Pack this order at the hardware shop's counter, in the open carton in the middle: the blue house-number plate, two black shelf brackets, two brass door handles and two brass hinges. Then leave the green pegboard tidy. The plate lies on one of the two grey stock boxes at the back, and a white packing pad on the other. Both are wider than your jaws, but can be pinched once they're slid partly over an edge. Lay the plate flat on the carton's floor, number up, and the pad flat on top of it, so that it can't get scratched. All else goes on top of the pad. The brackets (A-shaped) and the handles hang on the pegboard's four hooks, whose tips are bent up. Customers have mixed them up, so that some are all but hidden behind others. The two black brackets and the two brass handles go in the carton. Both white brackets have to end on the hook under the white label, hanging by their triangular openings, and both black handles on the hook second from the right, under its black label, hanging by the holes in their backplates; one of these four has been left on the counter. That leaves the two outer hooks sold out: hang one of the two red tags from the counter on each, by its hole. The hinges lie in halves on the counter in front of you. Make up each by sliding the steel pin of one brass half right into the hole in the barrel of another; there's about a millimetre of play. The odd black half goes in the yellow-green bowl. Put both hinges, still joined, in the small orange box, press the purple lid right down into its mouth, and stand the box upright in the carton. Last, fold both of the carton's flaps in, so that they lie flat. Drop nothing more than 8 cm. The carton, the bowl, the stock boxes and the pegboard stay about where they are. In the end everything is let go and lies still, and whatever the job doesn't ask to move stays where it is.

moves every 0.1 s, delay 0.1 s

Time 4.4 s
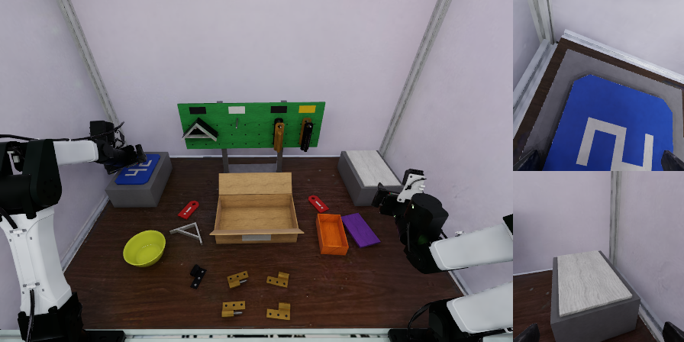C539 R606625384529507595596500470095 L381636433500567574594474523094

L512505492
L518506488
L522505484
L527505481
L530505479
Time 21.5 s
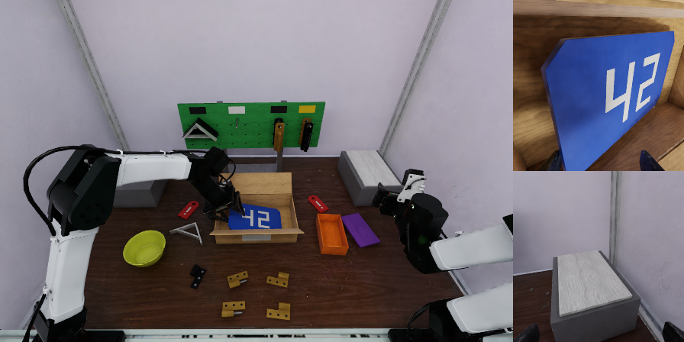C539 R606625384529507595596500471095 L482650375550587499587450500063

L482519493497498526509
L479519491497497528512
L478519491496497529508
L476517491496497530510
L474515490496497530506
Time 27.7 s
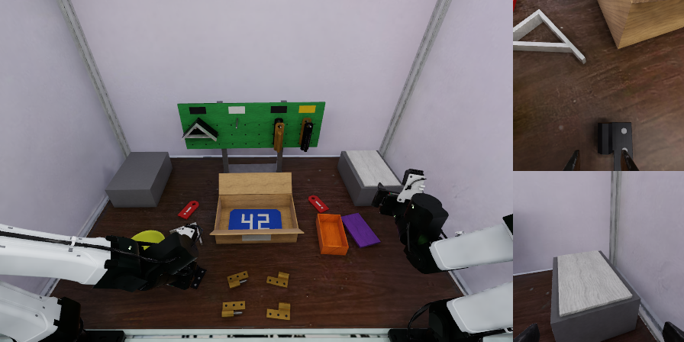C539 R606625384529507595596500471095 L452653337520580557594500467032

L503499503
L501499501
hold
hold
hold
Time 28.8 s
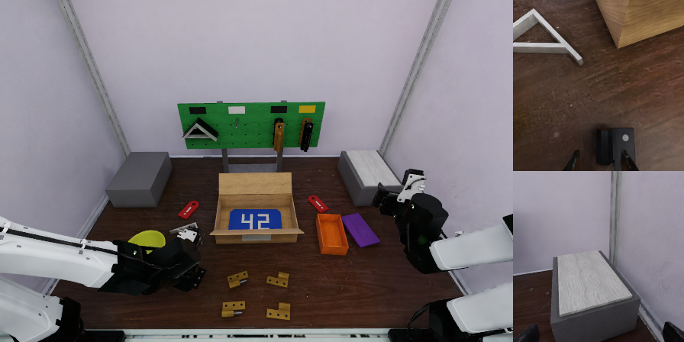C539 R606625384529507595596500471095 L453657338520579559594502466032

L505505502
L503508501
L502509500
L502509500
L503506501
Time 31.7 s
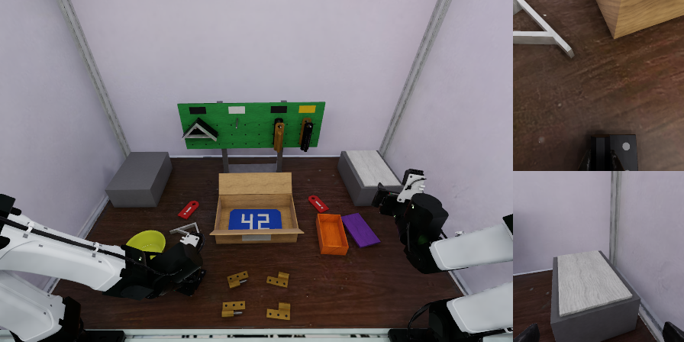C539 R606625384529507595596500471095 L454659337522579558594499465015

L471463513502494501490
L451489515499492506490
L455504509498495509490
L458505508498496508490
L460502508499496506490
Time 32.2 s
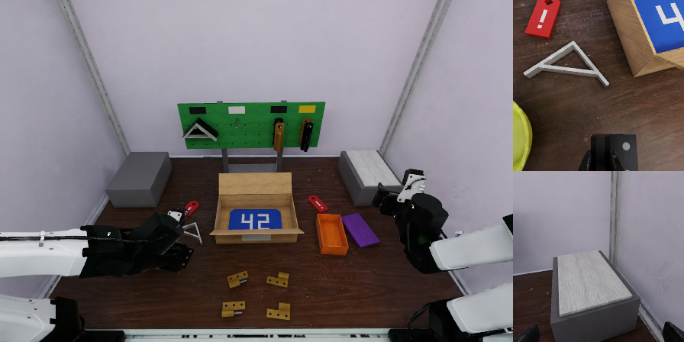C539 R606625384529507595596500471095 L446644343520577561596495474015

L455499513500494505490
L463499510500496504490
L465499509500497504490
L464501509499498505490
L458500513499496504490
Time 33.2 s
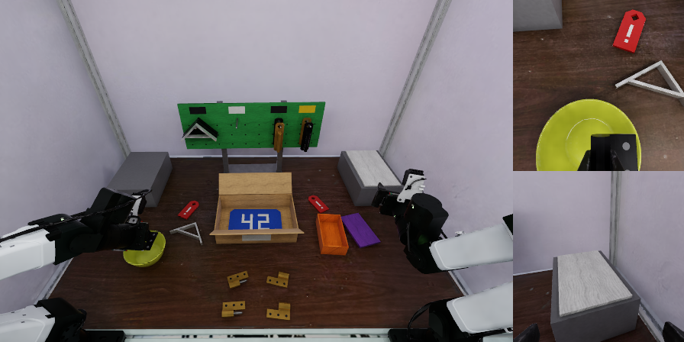C539 R606625384529507595596500471095 L417641353506578562600498493015

L498525503501504502490
L504529503502504501490
L504525506503503500490
L504519509505502500490
L504509510506501499490
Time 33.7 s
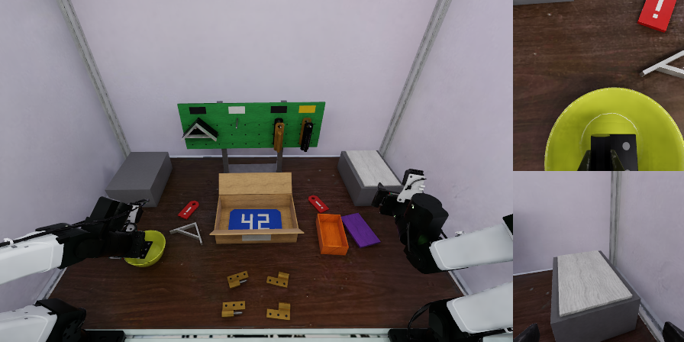C539 R606625384529507595596500471095 L413650352504581558600500493015

L504507510506501499490
L502506509506501500490
L502509507505501500490
L502511505504501500490
L502510505504501500490
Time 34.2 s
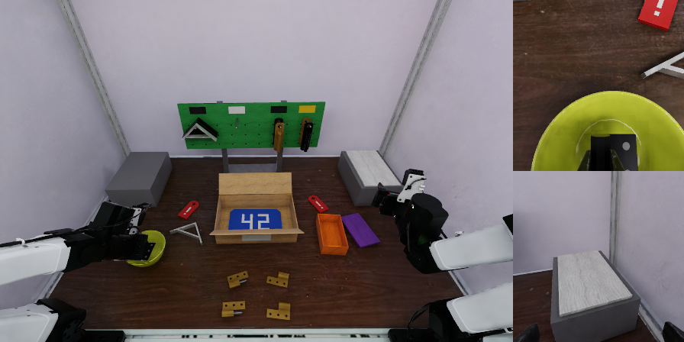C539 R606625384529507595596500471095 L414654353505580559600499493015

L501509506504501500490
L501507506504501500490
L502504506504501500490
L502502505504501501490
L501501504504501501490
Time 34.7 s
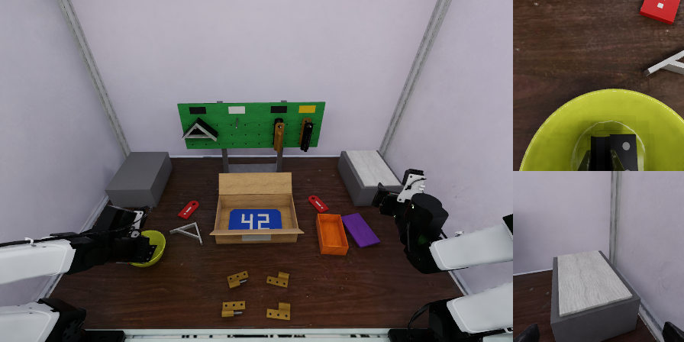C539 R606625384529507595596500471095 L414657353505580560600499493015

L500501504503501501490
L500502503503500501490
L500501503
L501500502
L499499502
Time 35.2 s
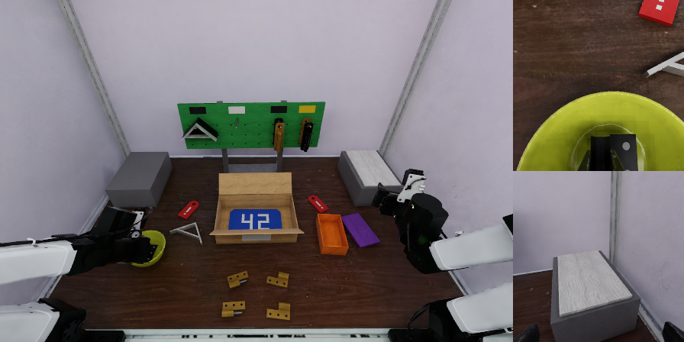C539 R606625384529507595596500471095 L414657354506579561600499492015

L499499502
hold
hold
hold
hold
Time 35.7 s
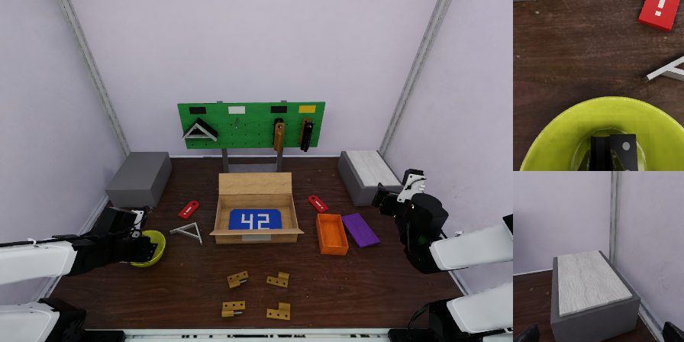C539 R606625384529507595596500471095 L414657355505578563600499492015

hold
hold
L500500499499501500516
L500500499499501500516
L500500499499500500515
hold
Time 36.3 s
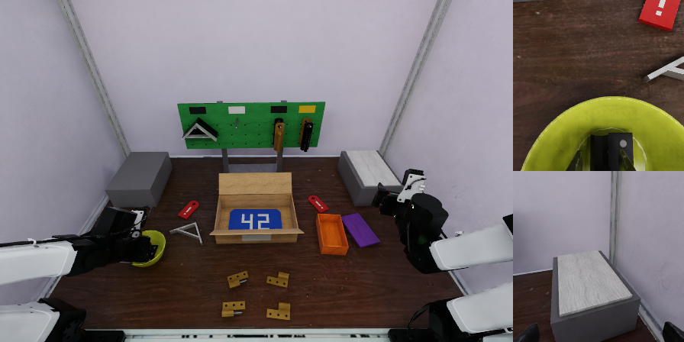C539 R606625384529507595596500471095 L414657355505578563600500492028

hold
hold
L500476499
L500452499
L507435498499503500500
L513433494498506501500
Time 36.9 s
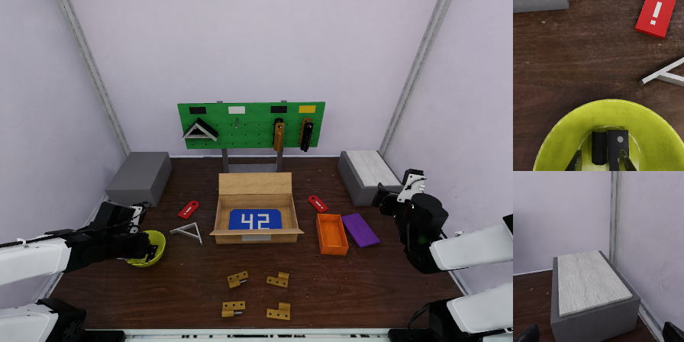C539 R606625384529507595596500471095 L415648356506577564600499492029

L523466480490512505500
L530493471486517508500
L523507474487514508500
L524507478489514508500
L528500483492515507500
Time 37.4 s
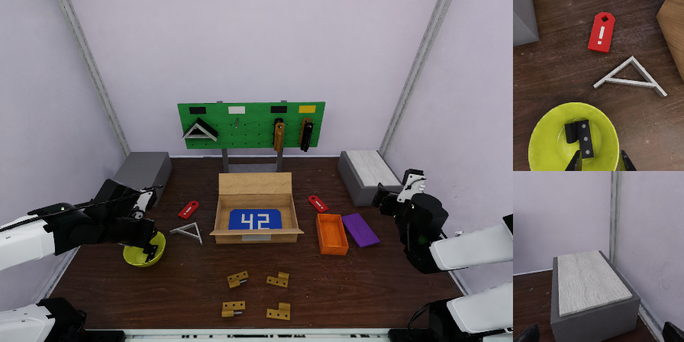C539 R606625384529507595596500471095 L426636351514581557597501474029

L525496489495513505500
L530496487495515505500
L531498486494516506500
L527498489495514505500
L531499487495516505500
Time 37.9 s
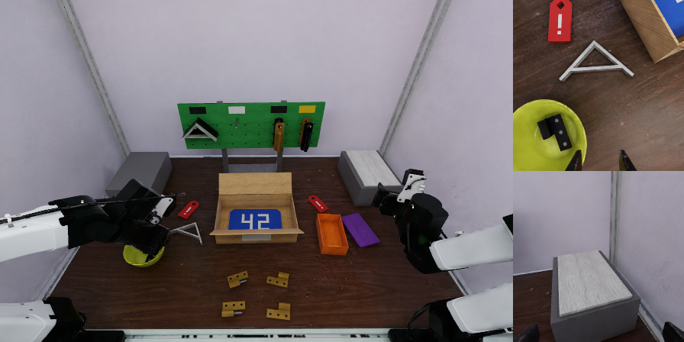C539 R606625384529507595596500471095 L438636346519586547589505455029

L532501485494517505500
L528500488495514504500
L533502486494517504500
L533503485493517504500
L529502487494515503500
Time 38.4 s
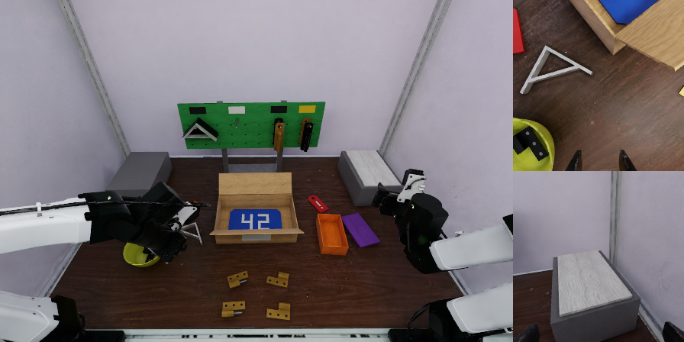C539 R606625384529507595596500471095 L450637342522590539579507439029

L534504484493517504500
L534506483493518504500
L530504486494516503500
L533507484493518504500
L534508483493519504500
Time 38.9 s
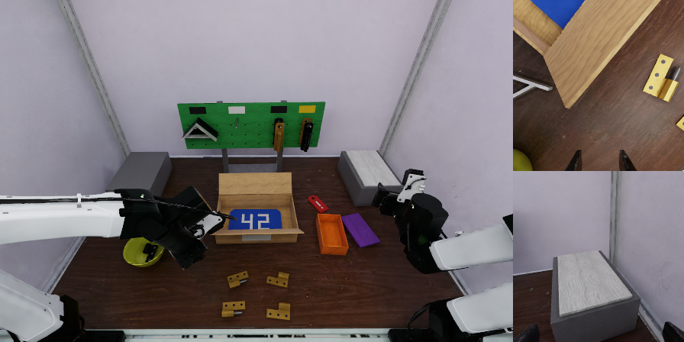C539 R606625384529507595596500471095 L462640338523593528564507424029

L531506486494516503500
L532509482493517503500
L529508484493516504500
L531506485493517504500
L521504487494513503500
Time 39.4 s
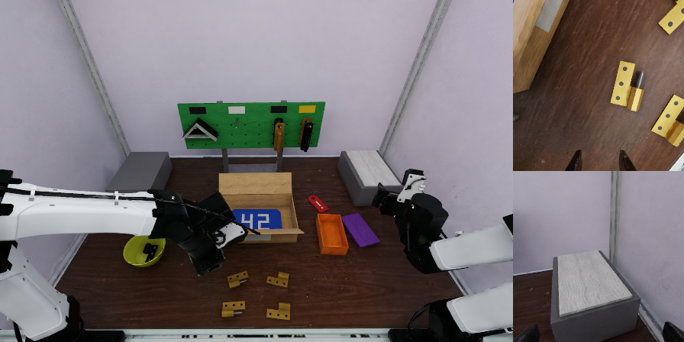C539 R606625384529507595596500471095 L473643334523596519550505414029

L512507488495510502500
L507509490495507502500
L509511490495507502500
L511511491496506501500
L511507492497506500500
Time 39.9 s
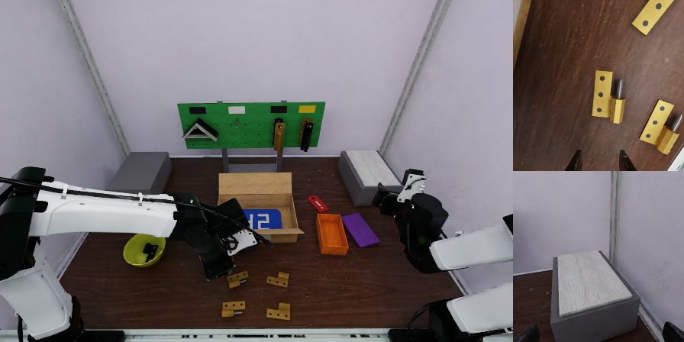C539 R606625384529507595596500471095 L479648331520597511539503408029

L512504494497505499500
L513504496497505498500
L514505496497505498500
L513504495498505498500
L512502496498504498500
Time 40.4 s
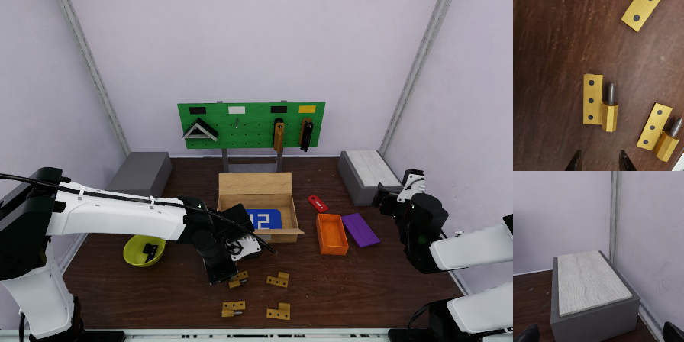C539 R606625384529507595596500471095 L481651330519598508535501406029

L510499497498503498500
L509498498499502498500
L508497498
L507498498
L506498498
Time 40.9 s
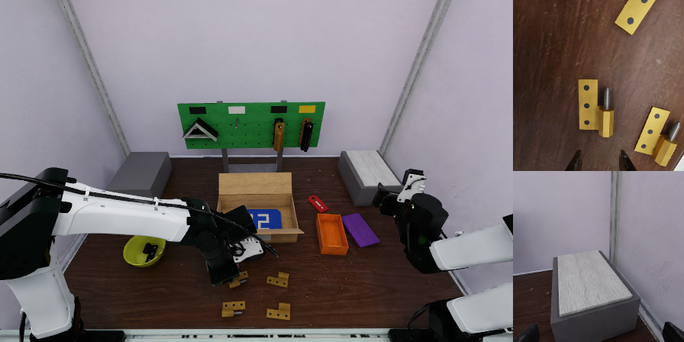C539 R606625384529507595596500471095 L482652330519598508533501405029

L505498498
L503499498
L502500498
hold
hold
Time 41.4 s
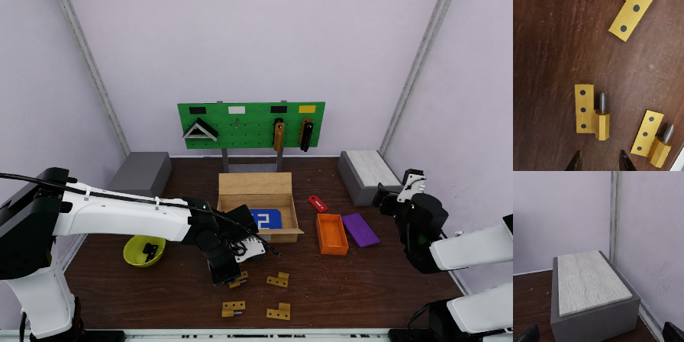C539 R606625384529507595596500471095 L484651329520598507532500405029

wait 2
L500508500
L501514500500501500500
L500519499
L497519497
L495519496
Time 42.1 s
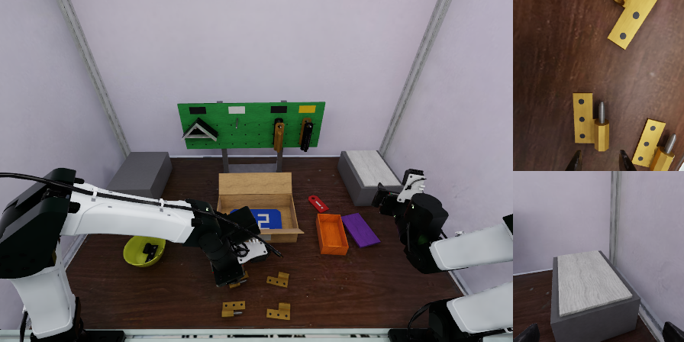C539 R606625384529507595596500471095 L485654330522597507531500405029

L494516497
L495516498499501501500
L493516498
L493517497
L492517498
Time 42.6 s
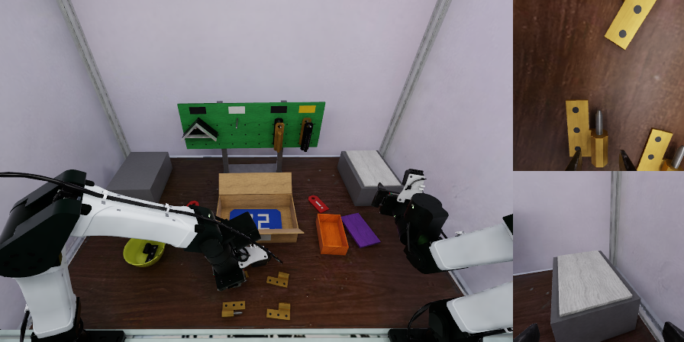C539 R606625384529507595596500471095 L486658329522597506530500405029

L493514498
L493510498
L493507498
L492506498
L491507498
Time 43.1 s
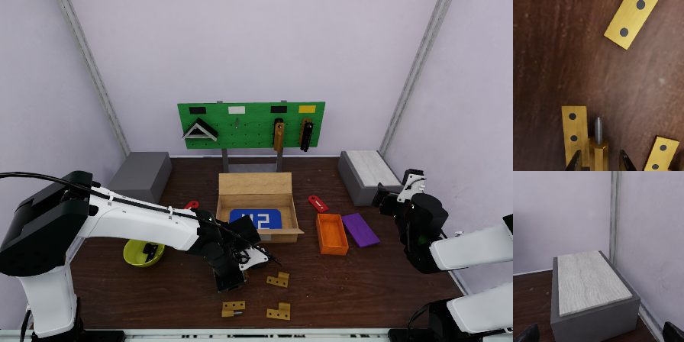C539 R606625384529507595596500471095 L486660329523597506529499404029

L491507498
L492506498
L495503499
hold
hold
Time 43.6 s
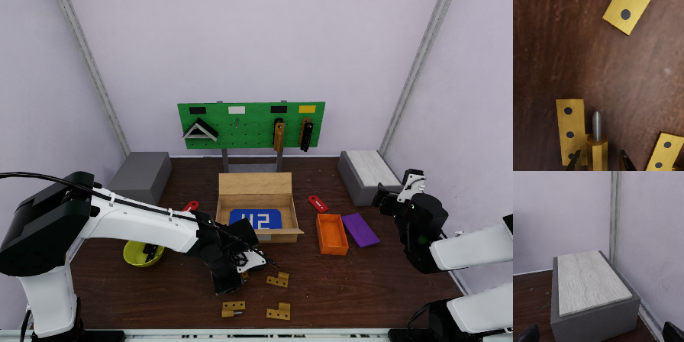C539 R606625384529507595596500471095 L484662328521598506529499404029

hold
hold
L501499500500500500470
L500499500500500500470
L500499500500500500484
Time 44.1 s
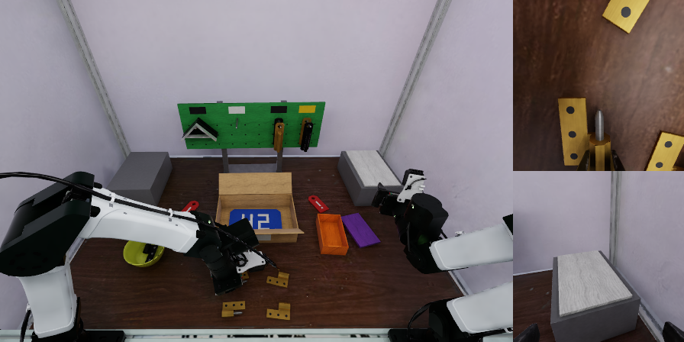C539 R606625384529507595596500471095 L484662328521598505529499404015

L500499500500500500486
L500499500500500500486
L500499500500500500486
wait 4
L500475500
L500451500
L510454493501507500490
L521464488502514498490
L525486481501520499490
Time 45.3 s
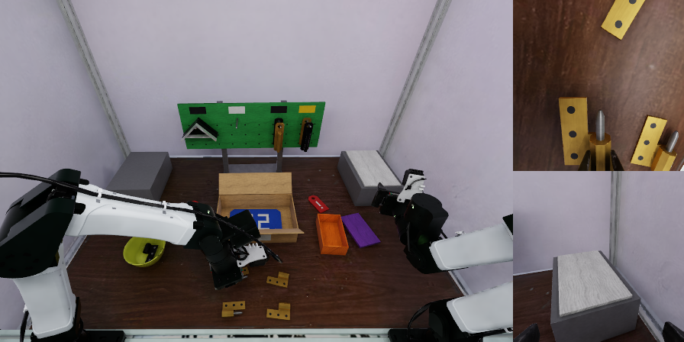C539 R606625384529507595596500471095 L486654328521598505527499404014

L524502475500524503490
L526509476500525503490
L527509479501524502490
L520504485501518501490
L518505490501513500490
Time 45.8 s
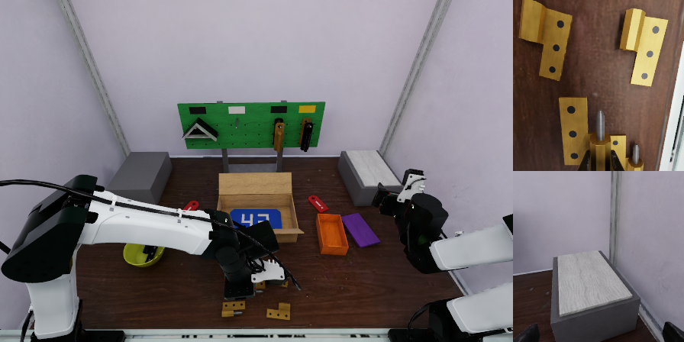C539 R606625384529507595596500471095 L495654320520598500500500400014

L515507494500509500490
L514509495500507500490
L513509495500506500490
L513506497500504498490
L515504499501502497490
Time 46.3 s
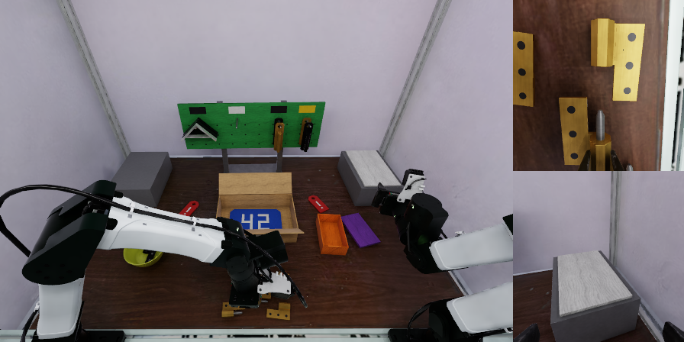C539 R606625384529507595596500471095 L498659317517599498490500401014

L515504500501501496490
L516505500501501497490
L515506501501501497490
L514504501501501497490
L513500501501500497490
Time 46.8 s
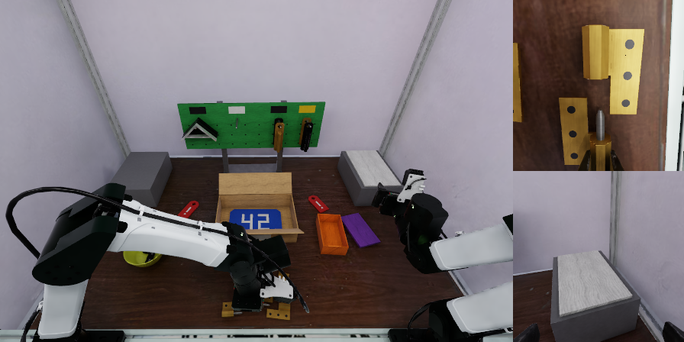C539 R606625384529507595596500471095 L499661316517599498488500401014

L511499501
L510499501
L509499501
L509499501
L508499501
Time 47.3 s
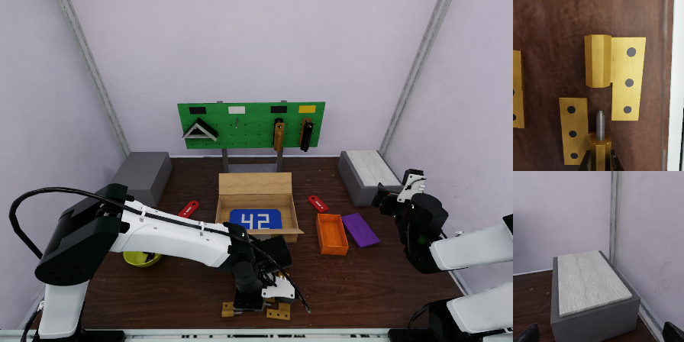C539 R606625384529507595596500471095 L501662316518598498488500401014

L506499501
L503499500
hold
hold
hold
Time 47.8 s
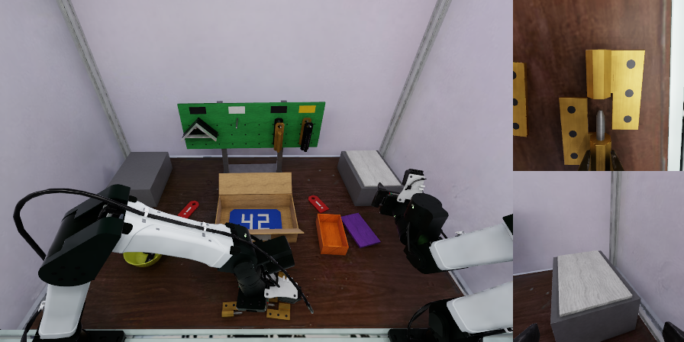C539 R606625384529507595596500471095 L502662316519598498487500401014

hold
L502501501
L504503502
L506503501
L507503499
L507502498
L506502498
L505502499
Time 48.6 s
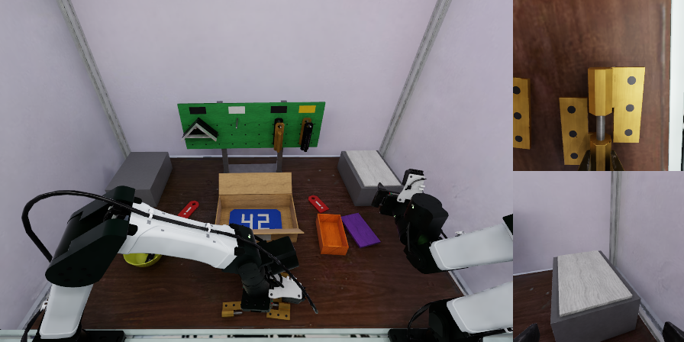C539 R606625384529507595596500471095 L505662316520598498487501401014

L504502499
L501502499
L498502499
L495502499
L494502500
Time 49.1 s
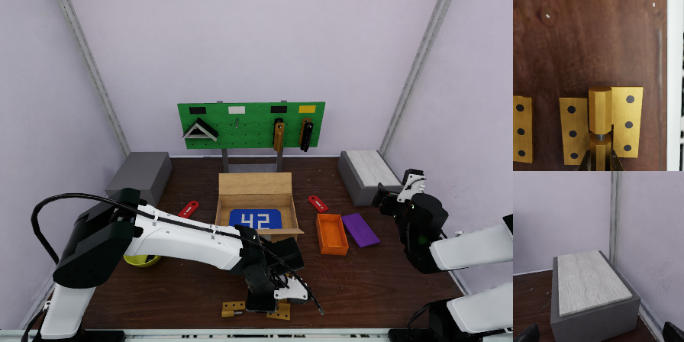C539 R606625384529507595596500471095 L508662316522598498487501401014

L494502500
L495502500
L496502500
L497502501
L497502501
